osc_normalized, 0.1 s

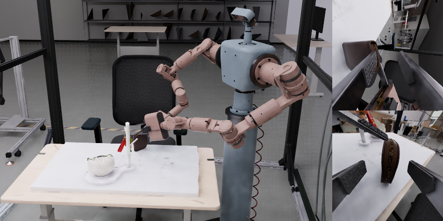R 479 -234 73, 86 33 -38, 42 -89 17, 82. L 524 -205 133, 48 -80 -36, 18 -31 93, 42. Camera 1022 1619 933, -32 -88 -34, -94 34 0

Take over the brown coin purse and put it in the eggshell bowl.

[0.004, 0.006, 0.003, -0.004, -0.001, 0.005, -1.00, 0.000, 0.000, 0.000, 0.000, 0.000, 0.000, -0.03]
